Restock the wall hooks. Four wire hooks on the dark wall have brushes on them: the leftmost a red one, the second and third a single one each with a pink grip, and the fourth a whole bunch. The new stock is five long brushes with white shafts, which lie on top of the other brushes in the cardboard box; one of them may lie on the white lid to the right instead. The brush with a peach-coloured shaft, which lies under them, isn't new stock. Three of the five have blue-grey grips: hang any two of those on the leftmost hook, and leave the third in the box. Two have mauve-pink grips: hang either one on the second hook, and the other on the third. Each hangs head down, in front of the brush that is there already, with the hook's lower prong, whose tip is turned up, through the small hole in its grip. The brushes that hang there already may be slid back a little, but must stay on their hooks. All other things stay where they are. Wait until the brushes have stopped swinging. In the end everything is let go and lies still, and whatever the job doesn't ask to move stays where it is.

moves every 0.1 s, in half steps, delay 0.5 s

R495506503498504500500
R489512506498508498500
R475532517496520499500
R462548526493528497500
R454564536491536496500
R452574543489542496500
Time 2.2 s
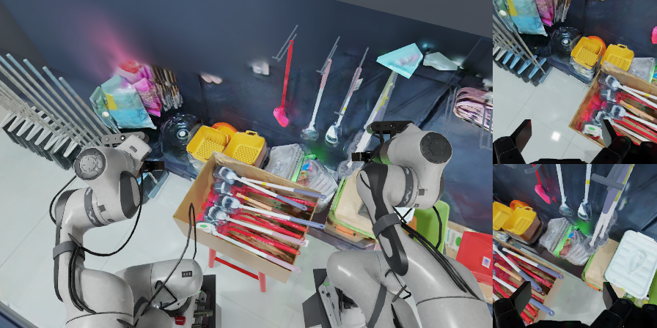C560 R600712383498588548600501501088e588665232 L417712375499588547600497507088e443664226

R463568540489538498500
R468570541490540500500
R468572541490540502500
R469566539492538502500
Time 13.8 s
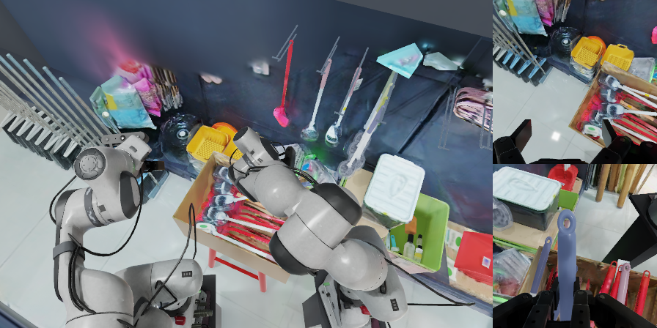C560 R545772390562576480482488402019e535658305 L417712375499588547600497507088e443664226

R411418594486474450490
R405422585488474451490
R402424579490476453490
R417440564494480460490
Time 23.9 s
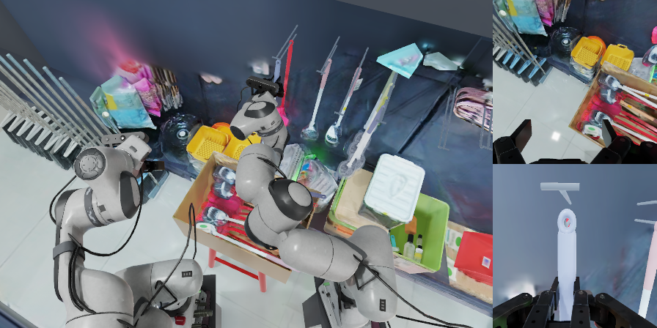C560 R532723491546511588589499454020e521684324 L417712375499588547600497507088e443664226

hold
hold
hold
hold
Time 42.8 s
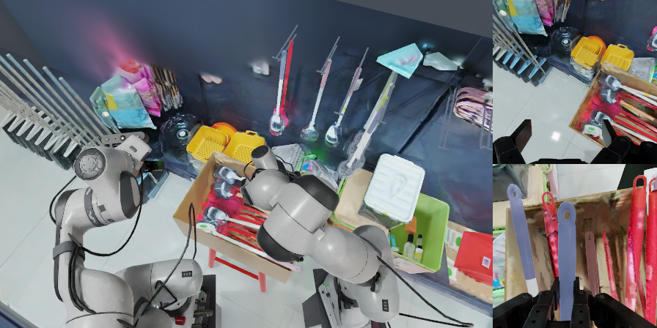C560 R542806392538591487449509415019e531664313 L417712375499588547600497507088e443664226

R455382591495474444490
R453388597495470444490e430616535
R449392600495466444490e433626540
R445398601497462444490
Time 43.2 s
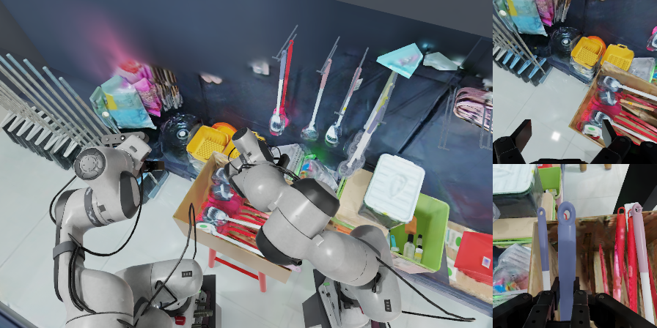C560 R535786397552583480455507411019e529666312 L417712375499588547600497507088e443664226

R445402599499460443490
R444408593501456445490
R445410589503456446490
R449416580504456450490
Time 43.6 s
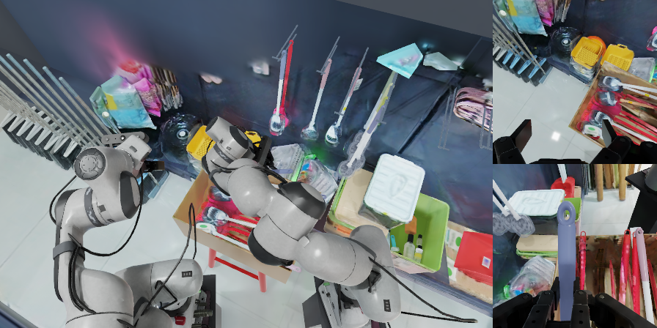C560 R528770404568572485466513407019e524673313 L417712375499588547600497507088e443664226

R451420571505456454490
R463432557505464462490
R472444544504470469490e481542486
R483464534503480477490e484536491
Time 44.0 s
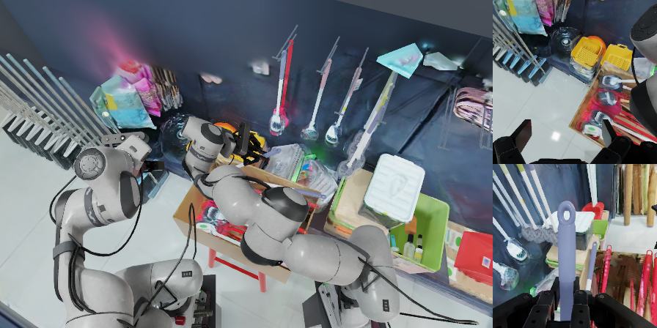C560 R517755417584554503492519402019e517685315 L417712375499588547600497507088e443664226

R490476529502486481490
R495484526503490485490
R497486527502492487490
R497486525502492487490
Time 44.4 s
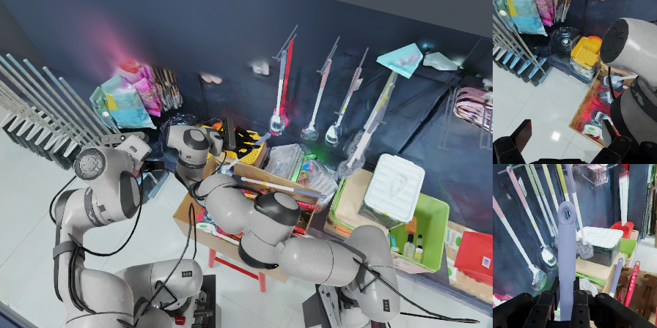C560 R511747423589542518510521403019e515690314 L417712375499588547600497507088e443664226

R497486523502494489490
R496490519502494491490
R497496515501496494490
R498498511
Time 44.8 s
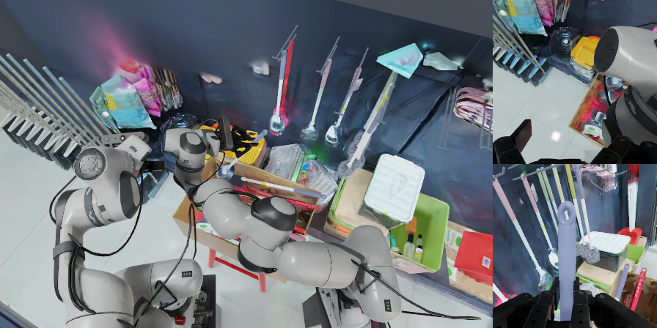C560 R509744424590539522515521403019e514692312 L417712375499588547600497507088e443664226

R500500508
R501500504
hold
hold
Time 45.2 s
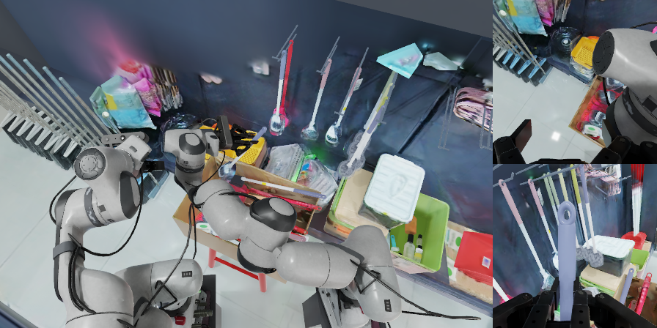C560 R509743426590534525519521404019e513693312 L417712375499588547600497507088e443664226

hold
R501502496
R501502496
R501502496
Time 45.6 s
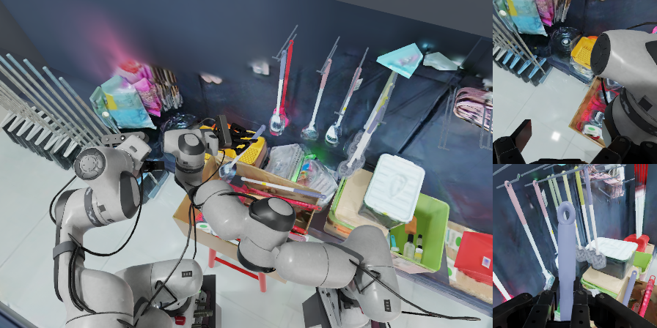C560 R509743427591534526520520404019e513694313 L417712375499588547600497507088e443664226

R501502496
R501502496
R501502496
R504490497498500500490
R507478496496496501490
R513444502490490500490
R519410504485482497490
R522374510479476496490
R525356511475470497490
R522352516474468495490e531410443
R519356521476468493490e530422447
R515368536483468485490
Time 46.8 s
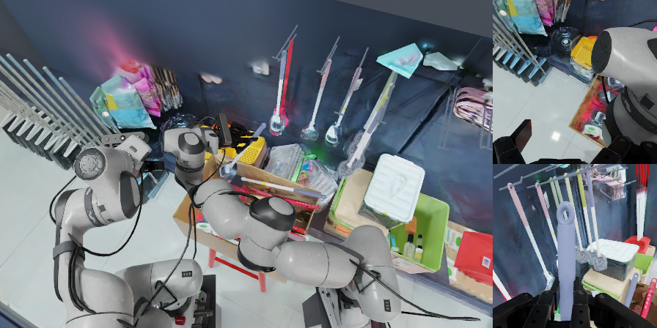C560 R509739428591532527522519404019e514693313 L417712375499588547600497507088e443664226

R510378551488466480490
R511406571497464474490
R513428583503462473490
R520474586507462474490
